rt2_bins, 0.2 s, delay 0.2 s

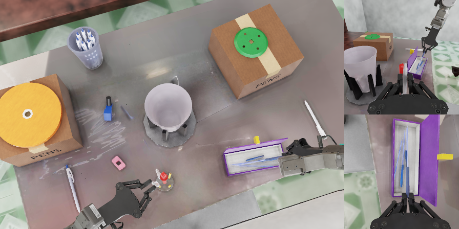R 186 -287 65, 31 36 -88, 95 -11 29, 4. L 213 70 179, 27 -96 -1, -96 -27 -1, 9. Camera 117 51 1045, 27 -9 -96, -32 -95 0

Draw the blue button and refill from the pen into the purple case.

0 129 129 119 128 128 128 255 128 127 125 128 128 127 255
